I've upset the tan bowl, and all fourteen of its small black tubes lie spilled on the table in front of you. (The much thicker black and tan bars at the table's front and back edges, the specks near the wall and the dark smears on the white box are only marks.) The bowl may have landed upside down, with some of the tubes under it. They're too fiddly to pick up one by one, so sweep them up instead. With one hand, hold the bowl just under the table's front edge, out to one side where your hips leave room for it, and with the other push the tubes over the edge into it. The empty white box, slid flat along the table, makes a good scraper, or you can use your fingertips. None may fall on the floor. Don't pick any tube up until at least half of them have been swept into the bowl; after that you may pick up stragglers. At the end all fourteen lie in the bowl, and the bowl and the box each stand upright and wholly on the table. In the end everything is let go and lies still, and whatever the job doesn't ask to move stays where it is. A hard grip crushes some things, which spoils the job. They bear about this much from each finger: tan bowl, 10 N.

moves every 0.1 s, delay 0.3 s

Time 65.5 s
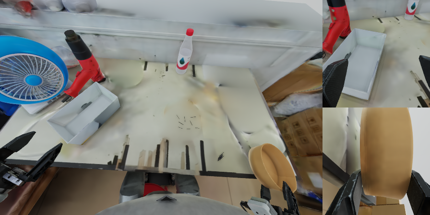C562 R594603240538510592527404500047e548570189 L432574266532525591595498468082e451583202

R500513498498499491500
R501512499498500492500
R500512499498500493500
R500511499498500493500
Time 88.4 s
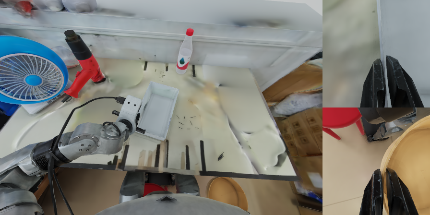C562 R561635207471594519526488596004e551562184 L481602296517570569594508468003e433564246

hold
R500500505 L506499501
R499500510 L512499501500501500497
R498501515 L515500500
R498501518 L514504499497501502497
R498500518 L514505499497501502498
R499500514 L509506498497501502498
R500500513 L508506496497501502498
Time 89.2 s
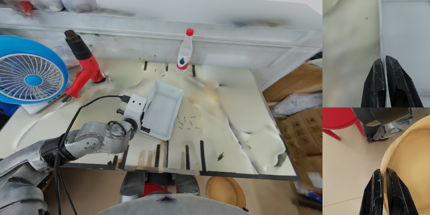C562 R561635211471594519527489596004e551563184 L487600297519569570594507467002e436566249

R501500513 L510506496497502502498
R501500514 L514507496497504502498
R501500514 L514507495498505502498
R500500514 L514507495498505502498
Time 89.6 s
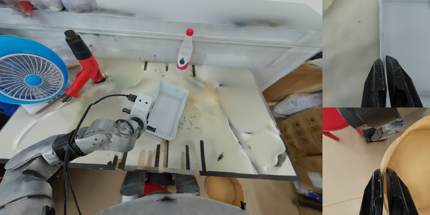C562 R560635214471594518527489596004e550564185 L491600297520570569594507466002e439567252

R500500514 L515506496498504502498
R500500513 L512506497498503503498
R500500510 L511506496499503503498
R500500507 L512506495499503503498
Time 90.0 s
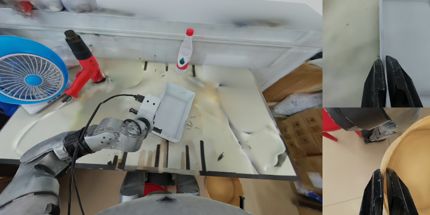C562 R561635218471594518527490596004e551565186 L497600297524570567592506461002e443569254

R500500505 L514506495498504502498
R500500505 L514506495498504502498
R500500505 L514506496499503502498e514508502
R500500505 L514506495499503502498e515509501
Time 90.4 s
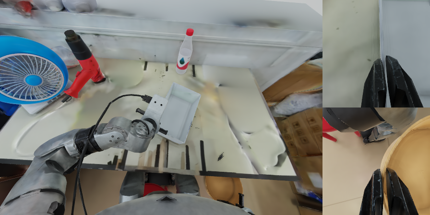C562 R561635219471594518527490596004e551566186 L503600296526570567590507458002e447570257

R500500503 L514506495499503502498
R500500502 L509505498500502503498
L510505497500502503498
L512505496500502503498
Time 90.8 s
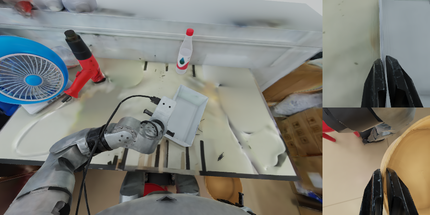C562 R561635220471594519527489596004e551566187 L509600295529570565589506454002e452572258

L514505496500502503498
L514505496499502503498
L514505496499502503498
L514505495499502502498
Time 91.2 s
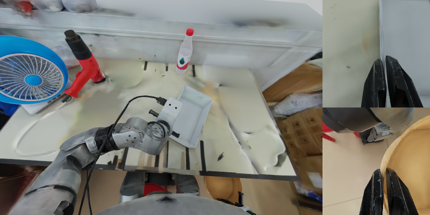C562 R561635220471594519527489596004e551566187 L514600294530570565588506453002e456573259

L514505494500502502498
L512505495500502502498
L512505496500502503498
L513504497500502503498
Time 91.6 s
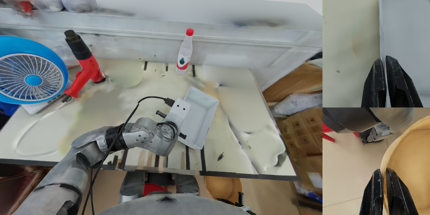C562 R561635220471594519527489596004e551566187 L519600293531571564587506451002e461573260

L514505496500502503498
L514505496
L514505496
L515504496500502502498
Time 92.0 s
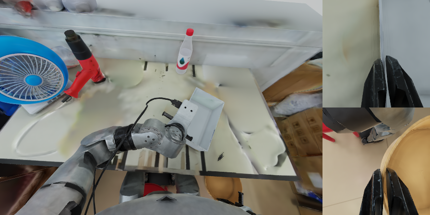C562 R561635220471594519527489596004e551566187 L525600292532571563586506450002e466573261

L515504496
L512504496e513503496
L512504497e514502496
L513504499501502503498
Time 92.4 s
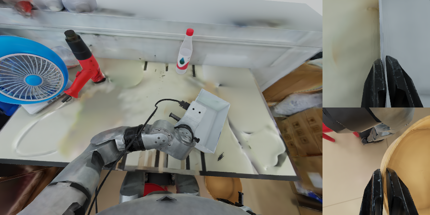C562 R561635220471594519527489596004e551566187 L530600291532571562586506449002e471573261

L514504499500502503498
L510505499500501503498
L505505503500501503498
L502505508500502503498
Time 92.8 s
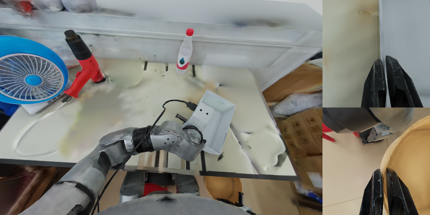C562 R561635220471594519527489596004e551566187 L536600290533571562585506448002e476573261

L500504513500506503498
L499504515500508503498
L499504516500510503498
L499504516500510503498
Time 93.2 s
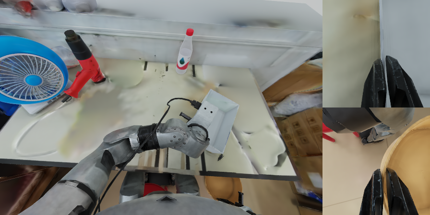C562 R561635220471594519527489596004e551566187 L538601292535572560583506445002e478571262

L498504512500507503498
L499505512500508503498
L500505514500510503498
L501504516500512504498
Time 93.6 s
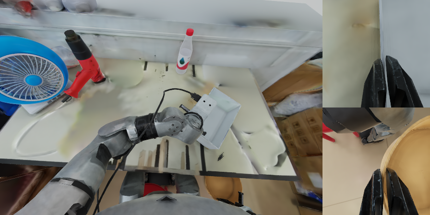C562 R561635220471594519527489596004e551566187 L538601297541572556577506436002e476566266

L499505515500511504498
L499505515500511504498
L500506515500512503498
L500506517501513504498
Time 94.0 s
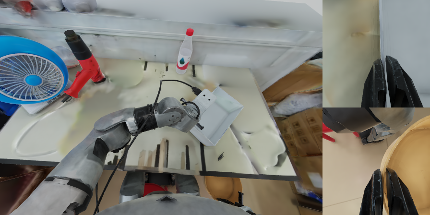C562 R561635220471594519527489596004e551566187 L540600302548573549567506426002e476561268

L499505513501509503498
L498505515501510504498
L500504516501513503498
L498504515502511504498
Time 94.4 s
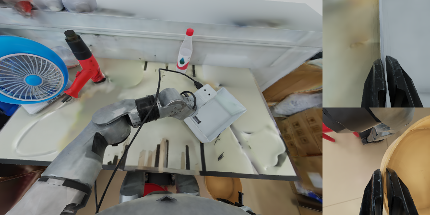C562 R561635220471594519527489596004e551566187 L542601307554573541555505417002e477556270

L500504511502512503498
L501504510502514503498
L502503509503516504498
L501502507503516504498
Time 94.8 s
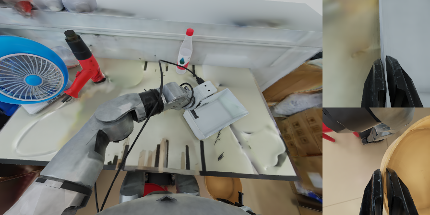C562 R561635220471594519527489596004e551566187 L544601309560574531542505409003e481553271

L500502501503514503498
L500502496503512503498
L502502493503511503498
L502502493502509503498
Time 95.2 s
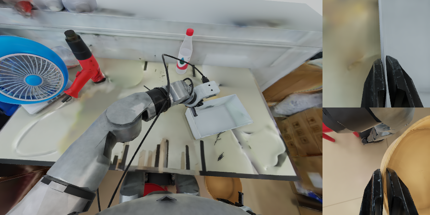C562 R561635220471594519527489596004e551566187 L547601309565574518522505403003e485551270

L501503493502507503498
L500503492501506502498
L500503493501505502498
L500504493501504502498
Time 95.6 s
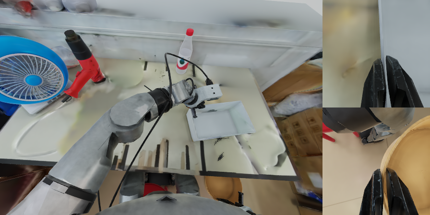C562 R561635220471594519527489596004e551566187 L549601305567574511511505401003e486551269

L500504494501503502498
L500504494501503502498
L499504495501503502498
L498505496500502503498
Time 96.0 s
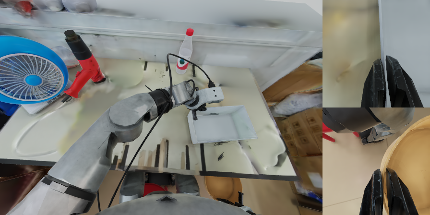C562 R561635220471594519527489596004e551566187 L550601302567573507505505400003e486551270

L498505497500502503498
L498505498501502503498
L498505497501502502498
L498504498501502502498
